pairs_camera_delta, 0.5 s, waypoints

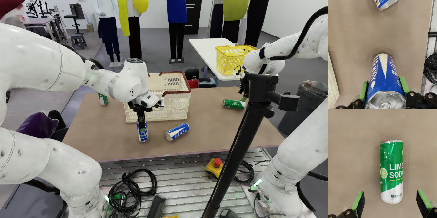R 499 -76 1029, -18 75 64, 18 -62 77, 88. L -111 85 808, -1 78 63, 19 62 -76, 54. Camera 674, 1 -78 -63

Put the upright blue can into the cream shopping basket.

R: position x=+0 y=+0 z=+0 rotation rx=+0.0 ry=+0.0 rz=+0.0 | L: position x=-2 y=-68 z=-39 rotation rx=+0.1 ry=-0.7 rz=-0.7 grip=-40
